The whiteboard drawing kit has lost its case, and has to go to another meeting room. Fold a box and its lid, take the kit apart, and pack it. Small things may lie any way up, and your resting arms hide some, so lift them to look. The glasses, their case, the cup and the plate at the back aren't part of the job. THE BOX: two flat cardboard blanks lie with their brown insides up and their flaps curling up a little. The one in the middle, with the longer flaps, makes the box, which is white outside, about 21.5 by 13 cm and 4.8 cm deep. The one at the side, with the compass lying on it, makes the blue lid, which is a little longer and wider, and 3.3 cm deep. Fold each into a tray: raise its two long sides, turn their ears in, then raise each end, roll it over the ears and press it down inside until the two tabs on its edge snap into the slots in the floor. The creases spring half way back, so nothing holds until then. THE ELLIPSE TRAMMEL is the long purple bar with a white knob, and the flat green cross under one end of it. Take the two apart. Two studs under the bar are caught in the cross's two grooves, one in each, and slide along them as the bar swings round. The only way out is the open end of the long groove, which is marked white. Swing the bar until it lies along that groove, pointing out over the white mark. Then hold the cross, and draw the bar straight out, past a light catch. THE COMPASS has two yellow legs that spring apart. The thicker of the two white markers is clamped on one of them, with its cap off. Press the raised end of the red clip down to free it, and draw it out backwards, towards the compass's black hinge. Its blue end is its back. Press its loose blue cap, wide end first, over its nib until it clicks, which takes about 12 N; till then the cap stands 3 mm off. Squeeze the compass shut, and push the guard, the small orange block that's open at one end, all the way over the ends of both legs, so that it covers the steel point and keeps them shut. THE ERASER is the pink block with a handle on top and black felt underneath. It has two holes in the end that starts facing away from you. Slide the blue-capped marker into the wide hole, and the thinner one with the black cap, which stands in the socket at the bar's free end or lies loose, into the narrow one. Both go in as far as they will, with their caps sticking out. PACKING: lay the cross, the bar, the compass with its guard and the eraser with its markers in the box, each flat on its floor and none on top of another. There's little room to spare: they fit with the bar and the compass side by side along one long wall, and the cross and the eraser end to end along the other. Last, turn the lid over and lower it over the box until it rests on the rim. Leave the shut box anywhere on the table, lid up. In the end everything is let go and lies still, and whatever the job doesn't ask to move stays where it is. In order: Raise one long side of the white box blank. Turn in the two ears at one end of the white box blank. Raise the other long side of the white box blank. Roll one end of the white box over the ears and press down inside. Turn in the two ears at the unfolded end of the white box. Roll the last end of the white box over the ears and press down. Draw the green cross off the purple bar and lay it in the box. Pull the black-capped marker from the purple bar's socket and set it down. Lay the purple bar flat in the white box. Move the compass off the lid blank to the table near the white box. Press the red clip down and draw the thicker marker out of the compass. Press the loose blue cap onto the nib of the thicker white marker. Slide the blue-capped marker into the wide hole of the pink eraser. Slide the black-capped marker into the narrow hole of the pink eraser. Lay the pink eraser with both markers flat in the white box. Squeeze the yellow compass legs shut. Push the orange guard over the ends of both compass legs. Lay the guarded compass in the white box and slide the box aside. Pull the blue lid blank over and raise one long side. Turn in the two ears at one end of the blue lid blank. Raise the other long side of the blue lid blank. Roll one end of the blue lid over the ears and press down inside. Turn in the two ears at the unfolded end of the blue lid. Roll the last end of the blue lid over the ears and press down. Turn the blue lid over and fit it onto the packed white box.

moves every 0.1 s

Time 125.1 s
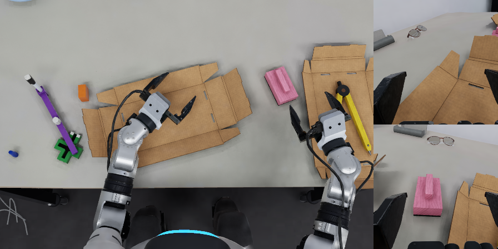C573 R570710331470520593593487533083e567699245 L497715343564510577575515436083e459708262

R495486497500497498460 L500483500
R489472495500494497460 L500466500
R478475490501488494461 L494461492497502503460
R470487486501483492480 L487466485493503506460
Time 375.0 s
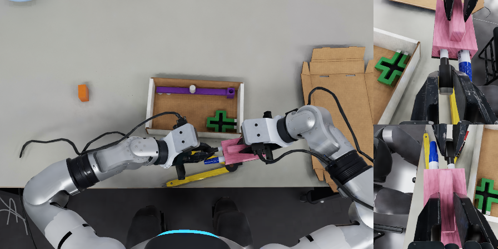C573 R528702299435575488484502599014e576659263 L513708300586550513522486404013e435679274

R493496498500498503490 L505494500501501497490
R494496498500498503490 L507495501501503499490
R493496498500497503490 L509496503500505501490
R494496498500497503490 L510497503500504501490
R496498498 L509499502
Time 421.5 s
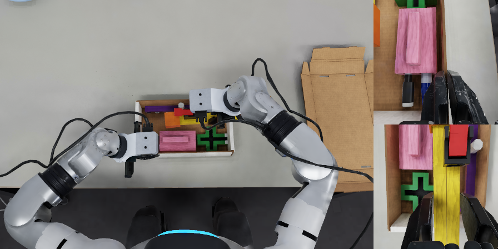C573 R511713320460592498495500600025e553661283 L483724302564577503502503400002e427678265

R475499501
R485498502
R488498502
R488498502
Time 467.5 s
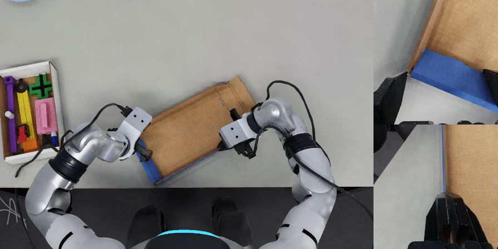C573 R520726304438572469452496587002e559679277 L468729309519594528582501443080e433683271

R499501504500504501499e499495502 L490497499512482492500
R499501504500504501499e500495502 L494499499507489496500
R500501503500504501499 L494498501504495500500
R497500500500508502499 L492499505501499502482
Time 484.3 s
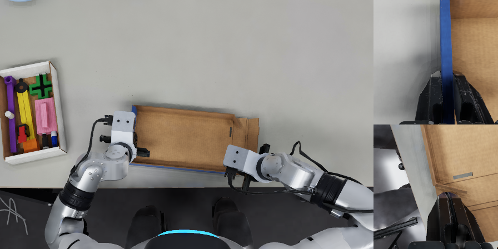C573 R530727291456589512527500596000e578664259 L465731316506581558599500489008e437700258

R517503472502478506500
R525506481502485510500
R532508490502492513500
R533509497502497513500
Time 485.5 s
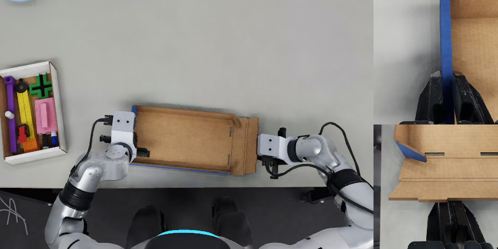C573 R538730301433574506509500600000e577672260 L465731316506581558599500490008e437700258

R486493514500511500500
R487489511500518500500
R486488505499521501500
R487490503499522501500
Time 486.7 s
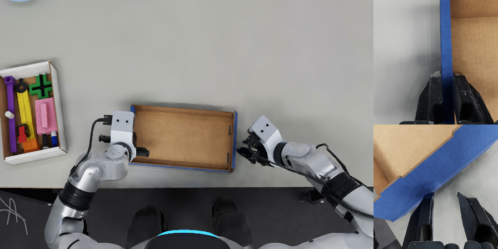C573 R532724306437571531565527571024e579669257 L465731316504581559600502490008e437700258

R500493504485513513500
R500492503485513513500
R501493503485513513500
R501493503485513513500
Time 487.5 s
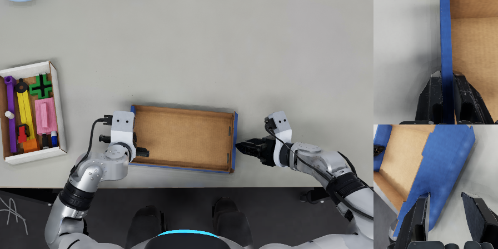C573 R531722307429561537571563532033e579671255 L465731316505581559600502490008e437700258

R493497501499521509500e505513481
R492497502499521508500e503525476
R490495504500520506500
R490492506502517503500
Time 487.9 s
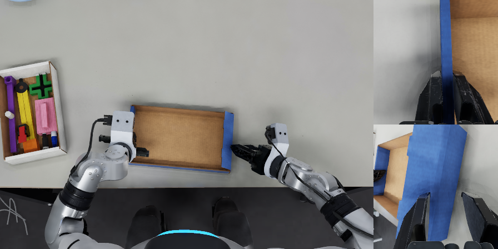C573 R529724306436557552571569511033e579679248 L464731316504581559600502491008e437700258

R493493505502513500500
R492495503502509499500
R493498501501508498500
R492501499500508497500
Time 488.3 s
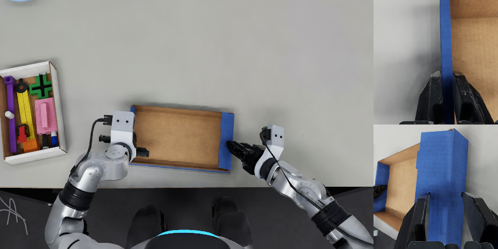C573 R526722308445556561573568503033e578685245 L465731316504581559600502490008e437700258

R492502498499508497500e491520494
R494502497499504498500e492517494
R498501498
R500501497
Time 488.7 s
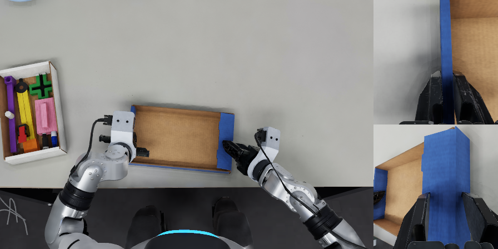C573 R524723308449558564574568498033e576689244 L465731316505581559599501490008e437700258

R499501497
R499501497
R499502497
R499502497
R499502497
R499502497
R499502497
R499501497
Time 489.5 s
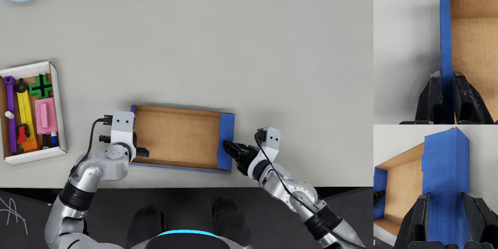C573 R525723308449558564574567498033e576689244 L465731316505581559599501490008e437700258

R499501498
R499501498
R499501498
R499501498
R499501498
R499501498
R499501498
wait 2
R499502499499501494494
R500504499498502489494
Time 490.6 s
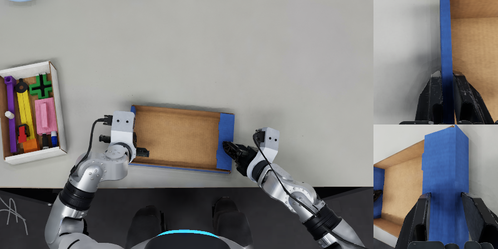C573 R524723307452561564577564497030e575689244 L465731316505581559599502490008e437700258

R500504499497503486500
R500504499497503485500
R500505499497503485492e489512510
R501505499497503485492e487513510
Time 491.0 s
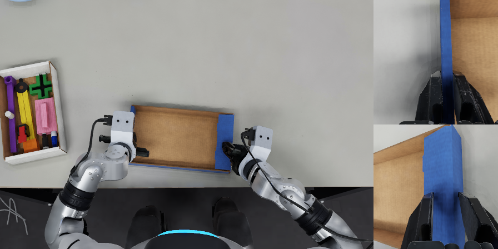C573 R524724307466570563587549492024e573691248 L464731316504581559600502490008e437700258

R502505500498502484495
R502505499498501484500
R502506499499501484500
R503506499499501484500
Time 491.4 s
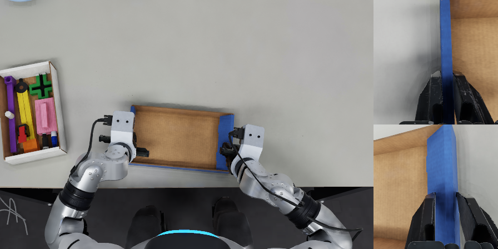C573 R524726307481577561594531491021e569694253 L465731316504581559600502490008e437700258

R503506499501501483500
R503505499502501484500
R503504500504502484500e486511505
R502503501505502484500e485511504
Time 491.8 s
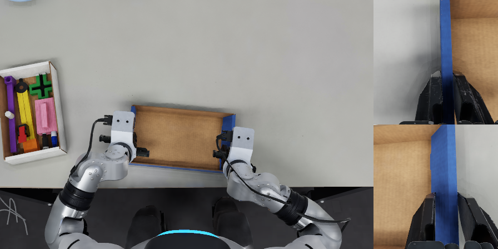C573 R525727307496578563599513491021e566696256 L465731316505581559599501490008e437700258

R503505503501502487500
R504507504495501489500
R503506503494501494500
R502504501496501497500
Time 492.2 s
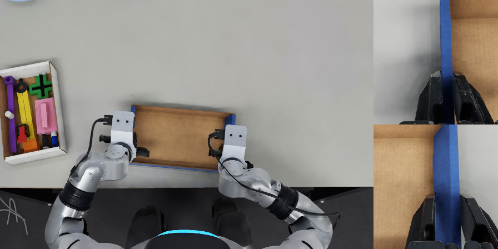C573 R525729308504579561600502491021e562697259 L465731316505581559600501490008e437700258

R501502500
R500500501500501500479
R500500501500501500479
R499499502500501500491
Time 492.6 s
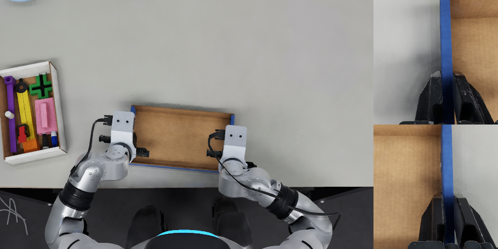C573 R526729307506580560600500490009e562697259 L465731316504581559599502490008e437700258

R499499502500501501492
R499500502500501501492
R499499502500501501492
R499499502
hold
R499499502
R499499502
R499499502
hold
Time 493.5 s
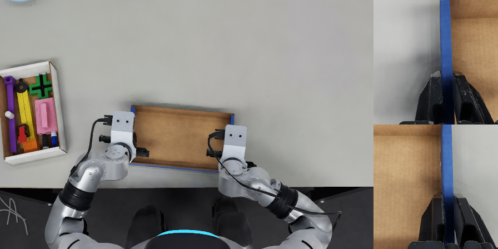C573 R526729307506580560600500491008e562697260 L465731316504581559600502490008e437700258

hold
hold
L500500500500500500518
L500501500500500500518
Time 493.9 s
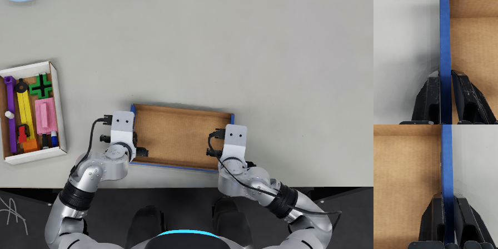C573 R526729308506580559599501489008e562697260 L465731316505581559600501490018e437700258

L500501500500500501513
hold
hold
hold
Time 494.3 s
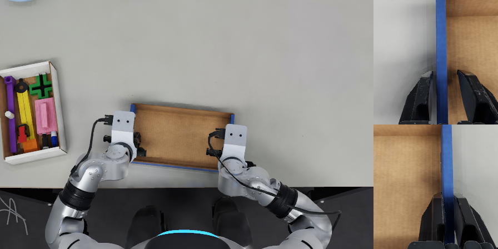C573 R526729308506580559599501489008e562697260 L465731316506581559599501490025e437700258

hold
L500486499
L499472499
L492467492502504494540
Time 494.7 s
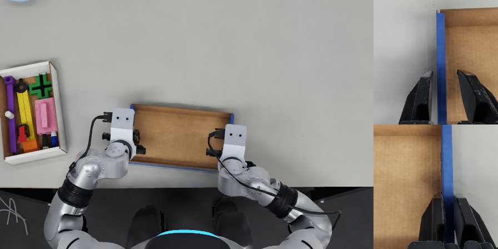C573 R525729308505580559599501490008e562697260 L465726316505580560599501490033e436698259

L481471485505506489540
L480477486506506489529
R500490500 L483475488506507486510
R500480500 L482475487505507484500
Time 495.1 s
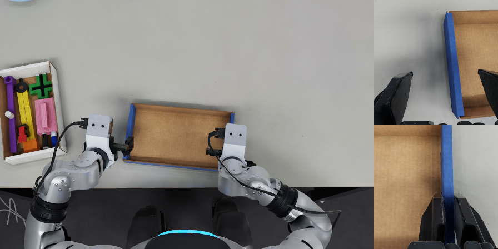C573 R525727308506580560599500490008e562697260 L458718311522576561597486482069e429694251

R500478504504496503492 L484478487505507483500e486487471
R500480508507492505492 L491479490507507483500e491490474
R500486514510489507492 L498482493507507484500
R498490516511488508492 L503482495508506484500
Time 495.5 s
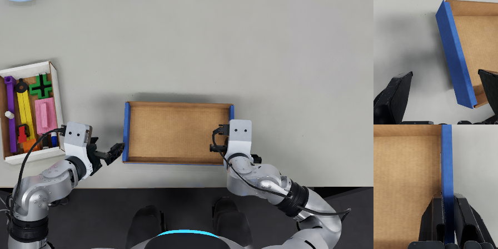C573 R526721311495574567600506500008e566693260 L457713307543565562590467472069e426692242

R500492518513488507492 L505485494507506484500
R500492518513488507492 L506488493506506485500
R501492519513488507492 L507489493506507485500e500500486
R501492520513489507492 L507489494506507485500e501499487
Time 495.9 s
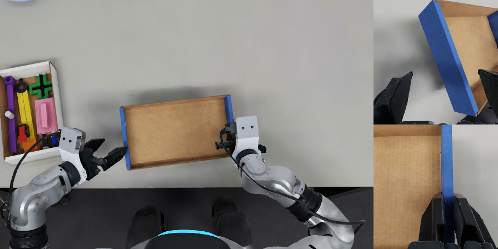C573 R525719317478562575597513518008e570691256 L460709304561551561579451462069e427694238

R502491521514489507492 L508489494506506484500
R503491520514489507492 L509489494506506484500
R504491520514489507492 L508490493506506484500
R503491520514489507492 L508490494506506485500
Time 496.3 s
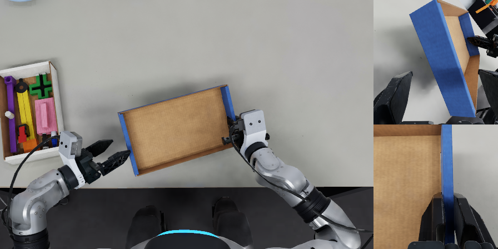C573 R525716323461547579592518535008e572690253 L464704302575532558564440452069e429696235

R504491520514489507492 L509491493505507484500
R504492520514489507492 L510491492504507484500
R504493518512489507492 L508492493504507485500
R503494515511491506492 L507494493503506487500
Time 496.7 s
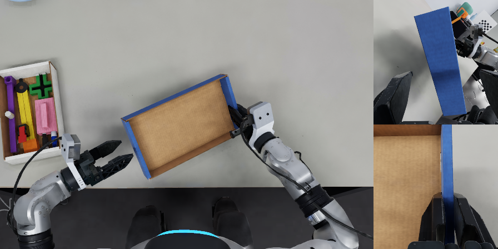C573 R526714329446531579584519550008e572691253 L468701300584513553547432443069e431698234

R503494513509493505492 L506496494503504490500
R503496508506496503492 L503498496501502494500
R503496507505496502492 L502499497501502494500
R502495507506496503492 L503498496501503494500
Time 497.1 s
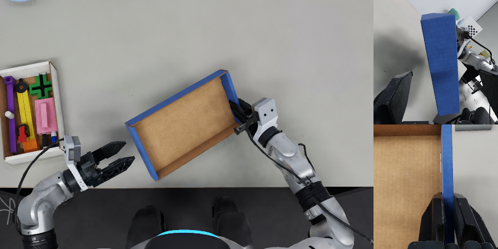C573 R526713332440523577580518557008e570692255 L470699299587504550538430439069e432700234

R502495509507495504492 L504497496502503493500
R503495510507495504492 L504497496501504492500
R503496508505497502492 L503498497501503494500
R503497505503499501492 L501500498500501497500
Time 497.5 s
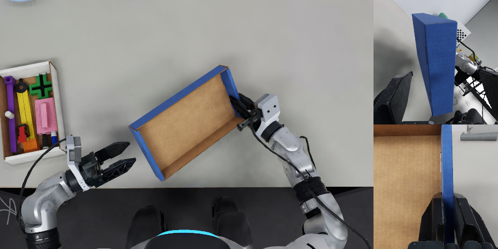C573 R526712334435516574576516563008e568693257 L472698298589496546530429436069e433701234

R502498502 L500501498
R502498502 L500501498
R502497501 L500501498
R501497501 L499501498
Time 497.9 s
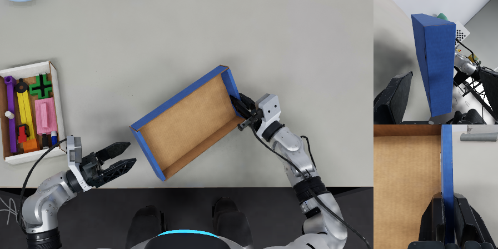C573 R526712334435515574576516563008e568693257 L472698298589496546530429436069e433701234

R501497501 L499501499
R501497501
R501497501
R501497501 L499501499
R501498501
R502497502
R502498501
R502498501
R502499501
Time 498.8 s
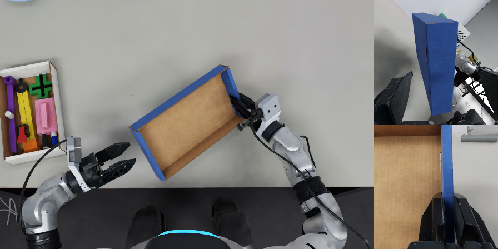C573 R526712335435515574576516563008e568693257 L472698297588496546530429437069e433701234

R502499501
R502499501
R502499501
R502499501
R501499501
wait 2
L506501504501501498487
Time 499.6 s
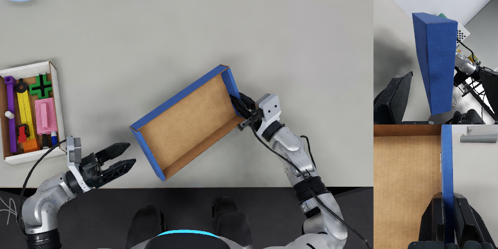C573 R526712335435515574576516563008e568693257 L472698297588495546529429436066e433701234

L510502507502502497487
L513503509503502496493
L512504508502502498500
L510503506
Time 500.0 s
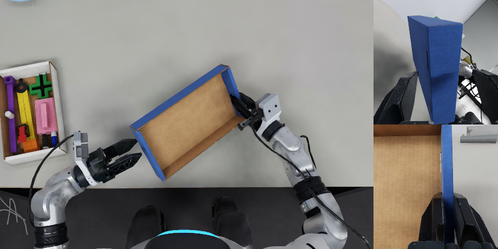C573 R526712335435515575576516563008e568693257 L476698300589490544525429434057e435703237

L509503505501501499500
L507503504
L508501504
L508500504
